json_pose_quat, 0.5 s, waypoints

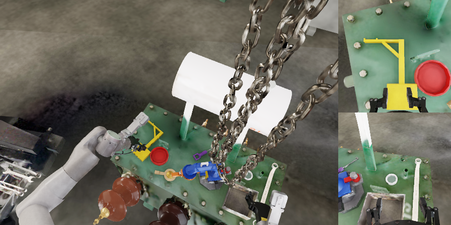R 470 -230 157, 81 12 -57, 15 -99 -1, 70. L 502 317 77, 50 -14 -85, -28 -96 0, 36. Camera 149 0 1107, 47 22 -86, 43 -90 0
{"right": {"position": [0.470, -0.230, 0.157], "rotation": [0.037, -0.884, -0.063, -0.462], "gripper": 0.070}, "left": {"position": [0.502, 0.317, 0.077], "rotation": [0.036, 0.953, -0.135, 0.268], "gripper": 0.036}}

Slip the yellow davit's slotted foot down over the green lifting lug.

{"left": {"position": [0.530, 0.296, 0.055], "rotation": [0.029, 0.972, -0.149, 0.178]}}
